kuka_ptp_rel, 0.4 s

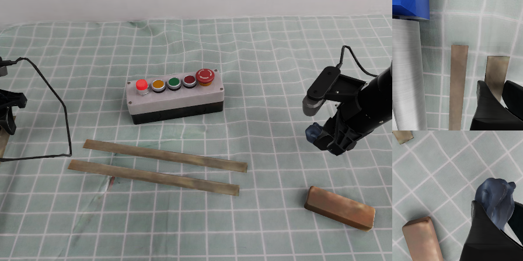R joints 7 99 -62 18 43 -53, 353 -186 58, 21 26 -94, 76 -65 -1, 32. L joints 15 122 -97 0 68 14, 412 408 43, 0 2 -100, 7 -100 -2, 21. Camera 30 31 517, 60 2 -80, -2 -100 -3

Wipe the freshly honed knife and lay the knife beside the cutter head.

R: PTP_REL {A1 -0.04, A2 0.10, A3 -0.15, A4 0.26, A5 0.24, A6 0.00}
R: GRIP(25.3)
L: PTP_REL {A1 0.31, A2 0.53, A3 -0.85, A4 -0.03, A5 0.18, A6 1.70}
L: GRIP(0.0)
